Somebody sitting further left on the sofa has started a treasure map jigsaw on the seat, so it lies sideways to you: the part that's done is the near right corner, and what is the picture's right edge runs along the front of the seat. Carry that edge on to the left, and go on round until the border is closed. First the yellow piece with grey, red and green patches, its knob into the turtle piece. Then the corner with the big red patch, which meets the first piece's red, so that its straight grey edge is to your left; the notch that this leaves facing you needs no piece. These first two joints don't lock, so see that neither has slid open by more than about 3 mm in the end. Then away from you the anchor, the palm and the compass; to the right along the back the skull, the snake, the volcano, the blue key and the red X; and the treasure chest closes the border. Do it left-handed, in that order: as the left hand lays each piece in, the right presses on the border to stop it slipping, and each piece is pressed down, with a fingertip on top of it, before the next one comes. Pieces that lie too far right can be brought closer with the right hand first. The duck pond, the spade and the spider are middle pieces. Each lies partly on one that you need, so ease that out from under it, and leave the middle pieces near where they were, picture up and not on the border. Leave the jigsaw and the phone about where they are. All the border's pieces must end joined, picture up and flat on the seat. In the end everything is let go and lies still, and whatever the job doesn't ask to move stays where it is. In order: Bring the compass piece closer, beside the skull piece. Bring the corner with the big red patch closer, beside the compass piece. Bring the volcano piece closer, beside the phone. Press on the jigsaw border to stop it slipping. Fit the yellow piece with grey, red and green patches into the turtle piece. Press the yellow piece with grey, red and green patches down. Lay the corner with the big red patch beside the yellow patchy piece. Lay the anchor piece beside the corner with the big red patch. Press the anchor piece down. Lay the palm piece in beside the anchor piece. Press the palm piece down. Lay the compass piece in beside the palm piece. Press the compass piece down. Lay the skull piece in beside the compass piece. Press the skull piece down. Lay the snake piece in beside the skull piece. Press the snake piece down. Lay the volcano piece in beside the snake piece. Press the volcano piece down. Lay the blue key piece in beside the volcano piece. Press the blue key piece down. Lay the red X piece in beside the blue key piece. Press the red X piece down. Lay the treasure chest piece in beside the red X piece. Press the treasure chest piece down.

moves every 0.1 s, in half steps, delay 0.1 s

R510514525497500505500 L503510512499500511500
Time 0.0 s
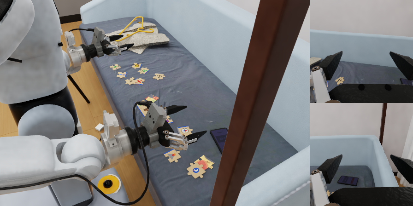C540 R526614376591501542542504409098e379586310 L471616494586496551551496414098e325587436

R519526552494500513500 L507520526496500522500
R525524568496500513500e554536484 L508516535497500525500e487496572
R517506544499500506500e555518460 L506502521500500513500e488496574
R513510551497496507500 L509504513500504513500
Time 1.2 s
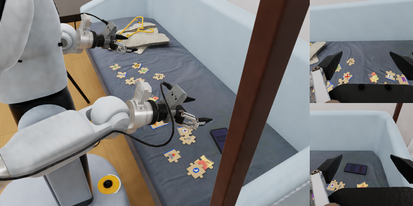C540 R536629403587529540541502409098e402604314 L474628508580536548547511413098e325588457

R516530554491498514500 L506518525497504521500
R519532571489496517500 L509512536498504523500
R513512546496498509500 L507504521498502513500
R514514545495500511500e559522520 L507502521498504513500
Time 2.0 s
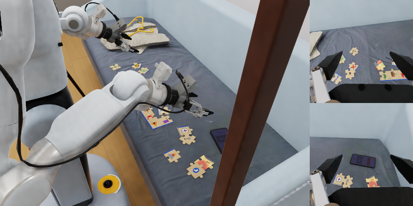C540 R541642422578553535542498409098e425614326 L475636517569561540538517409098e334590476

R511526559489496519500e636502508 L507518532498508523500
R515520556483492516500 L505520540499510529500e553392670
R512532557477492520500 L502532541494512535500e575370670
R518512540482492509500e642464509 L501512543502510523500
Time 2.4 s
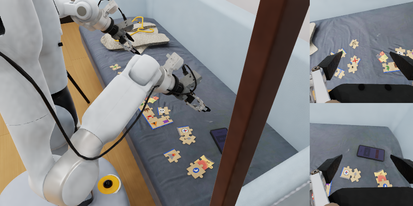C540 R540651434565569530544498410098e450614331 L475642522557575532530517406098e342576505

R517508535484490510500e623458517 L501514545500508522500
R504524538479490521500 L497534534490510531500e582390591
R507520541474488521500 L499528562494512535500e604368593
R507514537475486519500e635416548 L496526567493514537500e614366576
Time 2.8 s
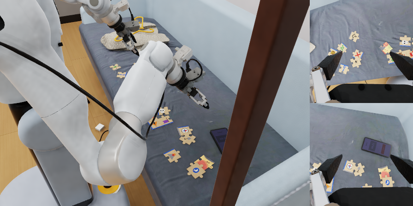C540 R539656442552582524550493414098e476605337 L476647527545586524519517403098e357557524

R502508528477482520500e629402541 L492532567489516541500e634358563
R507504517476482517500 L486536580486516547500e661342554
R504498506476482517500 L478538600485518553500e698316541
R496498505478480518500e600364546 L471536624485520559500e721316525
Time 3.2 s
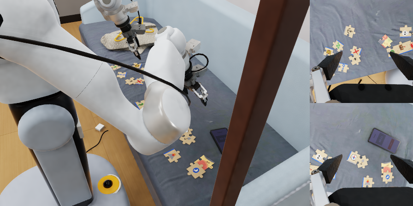C540 R535660447533593516562491422098e499588345 L477654527534593513508511401098e373544533

R508492502488488507500e570394530 L468512640493514550500e690326512
R526490493494498495500 L466484657506506538500e648340501
R509498495 L473464651512500526500e605366493
R486500493491490509500e525448517 L479476630507504528500e604408484
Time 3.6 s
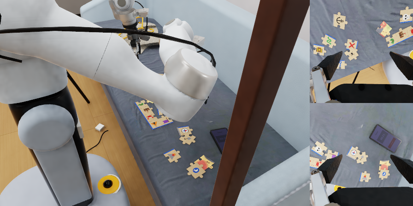C540 R536659448527596511568489427098e512569351 L475660532515599501498502400098e395529535

R472498489485480522500e549378541 L486508584494512530500
R497490492479442506500 L493518537497556521500
R526486493479410488500 L496510522504596506500
R528490483475390483500e494272637 L494502504501610503500e547468481
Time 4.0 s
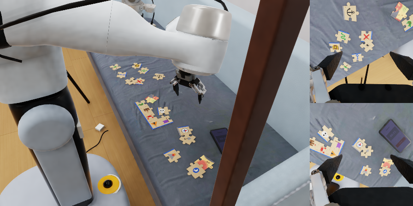C540 R529660449515598510585493447098e518548360 L473660546500600499469500405098e413519532

R531490473473384482500e474334614 L495498502501610503500e540472482
R527490473470380483500e468386589 L496498505502610501500
R518492477471384486500e469424569 L496498503502608501500
R503498462479424501500 L495498502501598503500
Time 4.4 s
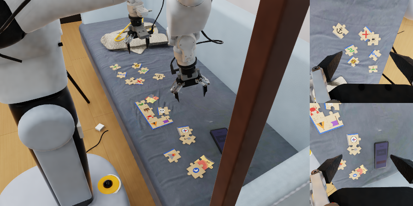C540 R532659447517598508595481523098e516520378 L473660547500600500409500458098e420514529

R500500445486466511500 L499498502502582501500
R505502444492484512500 L498500504502566501500e504498497
R505500467497494507500 L497500501500536500500e495504502
R502500472496494505500e510502476 L502500496498528499500
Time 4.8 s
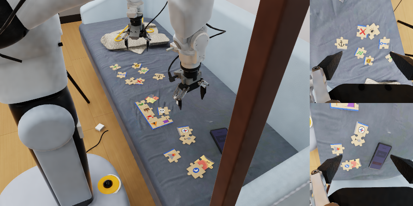C540 R531660439509599504586490550098e514514380 L472660548499600501401499512098e424512527

R497500474497492507500e510506474 L501502498500536500500
R495502473498494508500 L500500500500534500500
R497502479497494505500 L500500500500526500500
R499502479497494505500 L499500502500522500500
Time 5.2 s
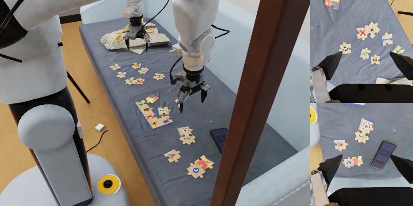C540 R531660435505600503584494554098e515514377 L472660547500600500405500532098e424512527

R501500485497494505500e507508481 L500500500500522500500
R504500482e509510478 L502498501500520500500
R500500487500498504500 L502498501500520500500
R497500488 L502500501500516500500
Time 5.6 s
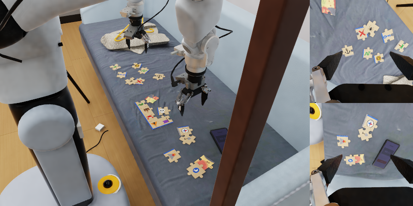C540 R530660431502600501582498558098e516514374 L472660547500600500412500548098e425512526

R500500491499452502500 L500500500502554501500e497502501
R503500495498408499500 L500500500502596501500e500500500
R503500495496392498500e500504500 L501500494498562499500
R504498497498392499500e508516484 L498500495497516501500
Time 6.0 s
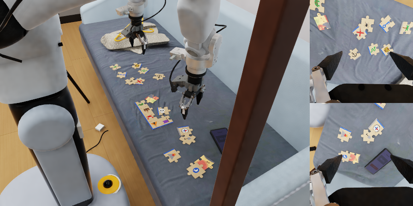C540 R530660430500600500548500588098e515513376 L473660548500600501440499580098e425512526

R498500504501396503500
R497500501499396502500 Le518492491
R501500498498440499500e504508491 Le518492491
R504498497498486499500e509514478
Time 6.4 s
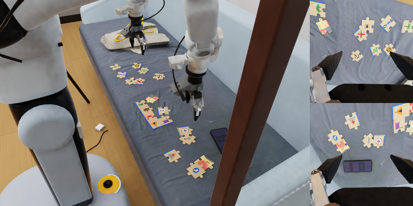C540 R530660430500600500477500597098e515514376 L472660547500600500443500582098e426511526

hold
hold
hold
hold
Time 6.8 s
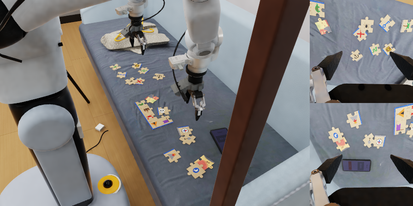C540 R530660430500600500474500597098e516515374 L472660547500600500443499582098e427511525

R501500498500452500468
R500500500500406500468
R499500497500392500477e508514484
R501498498500392500494e510520476
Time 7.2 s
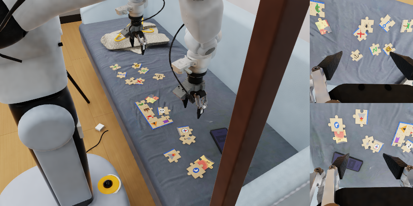C540 R531660431500600500435500576070e516515374 L472660547500600500443500582098e427511525

R493516510510424503500
R491530518515452505500
R490540515518470504500
R496542518521474503500
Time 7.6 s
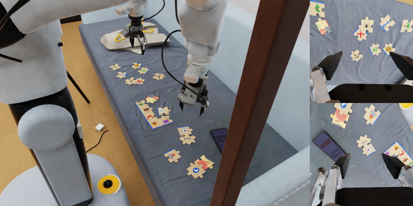C540 R530663434499600508407496536067e518520370 L472660547500600500443500582098e427511525

R495544515521474503500
R497546512520474501500
R496548513519474498500
R496550513519472498500
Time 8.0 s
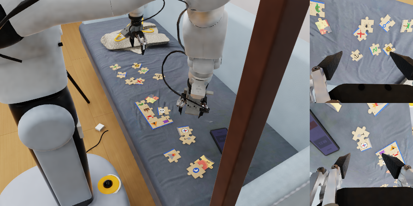C540 R529671439495597523402491515067e519527368 L472660547500600500443500582098e427511525

R496554513521472497500
R497558512520474496500e502564481
R495566511520476496500e498574481
R495562515520480496500
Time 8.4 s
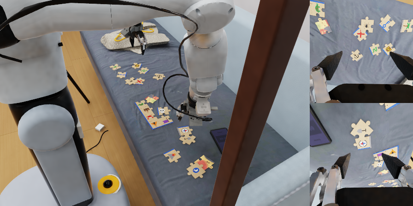C540 R529682443492593536400494493067e519536367 L472660547500600500443500582098e427511525

R497546507512486497500
R496538503507490499500
R497534505505492498500
R496534503504494497500e493542492
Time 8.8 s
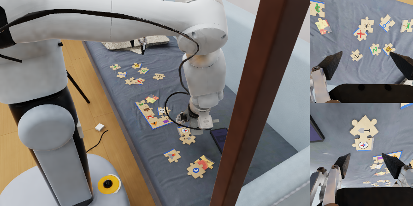C540 R528690445490589544401497483067e518546366 L472660547500600500443500582098e427511525

R496530503504494497500e494538488
R498522504
R499518502503498499500
R498514504503496499500
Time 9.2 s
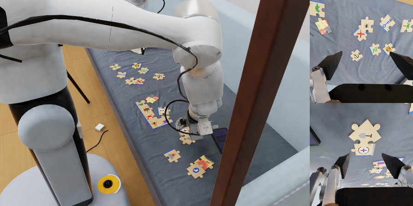C540 R528695445490589545402499480067e517553365 L472660547500600500443500582098e427511525

R496516505504496500500
R498516504e495524493
R497514501500496500500
R499506502
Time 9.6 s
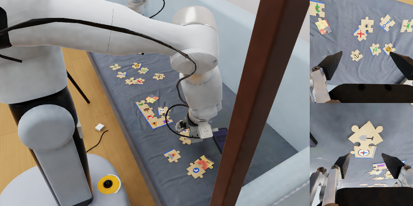C540 R528698446489588547402500478067e516556365 L472660547500600500443500582098e427511525

hold
R498500504
R496500505
R496500503
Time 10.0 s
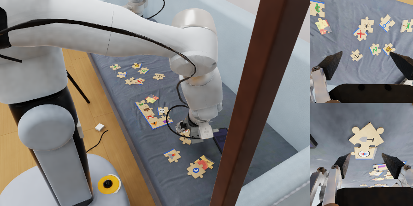C540 R528699446489588547403500478067e516557365 L472660547500600500443500582098e427511525

hold
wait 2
R499506502
R499512502
R499516502
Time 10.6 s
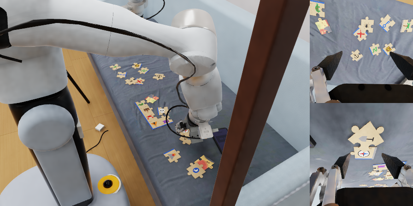C540 R528699446489588547403500477067e515558365 L472660547500600500443500582098e427511525

R502516501
R502516501503500499500e493522492
R502512501e494520488
R501506498
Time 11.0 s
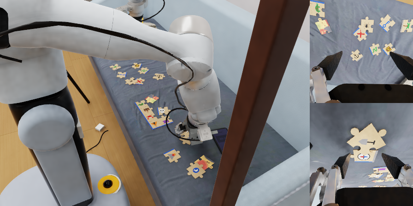C540 R527702447489587548403500476067e514561366 L472660547500600500443500582098e427511525

R504502497
R505500498
R506500496
R504500497
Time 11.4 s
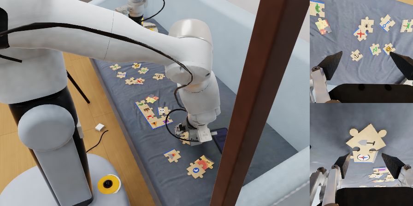C540 R527703447489587548403500477067e514562365 L472660547500600500443500582098e427511525

hold
hold
hold
R501500498500500500474
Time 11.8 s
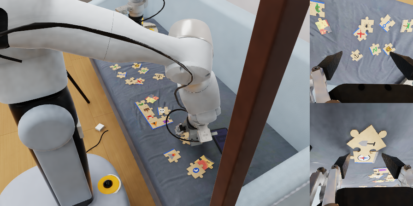C540 R528703446489587548403500477067e514562365 L472660547500600500443500582098e427511525

R500500500500500500474
R500500500500500500482
R500500500500500500490
R500500500500500500490
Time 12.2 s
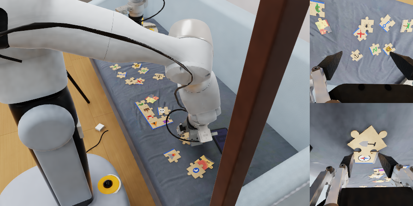C540 R528703446489587548403500477052e514562365 L472660547500600500443500582098e427511525

R500500500500500500490
R500494500
R500486500
R499480502
R501478503
R499480506
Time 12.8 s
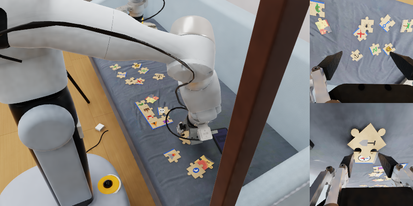C540 R528700446489587548403500477052e515560364 L472660547500600500443500582098e427511525

R500480509
R497482516e503496490
R495484520e502500492
R493488523
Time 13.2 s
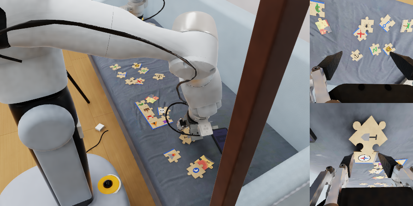C540 R528697448489587547403501477052e516558363 L472660547500600500443500582098e427511525

R490496522
R492498521
R494500517
R495502515
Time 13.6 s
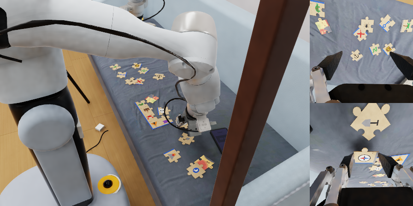C540 R527696452489587548403500477052e515558364 L472660547500600500443500582098e427511525

R494502517
R494502517e496516500
R496502513e495516496
R497502507
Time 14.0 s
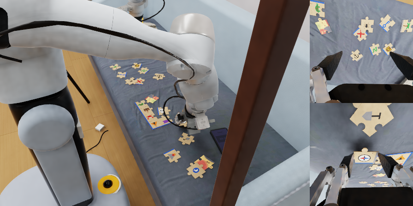C540 R526696455489587548403500477052e515560365 L472660547500600500443500582098e427511525

hold
hold
hold
R499500511497510501490
R495500524497520501490
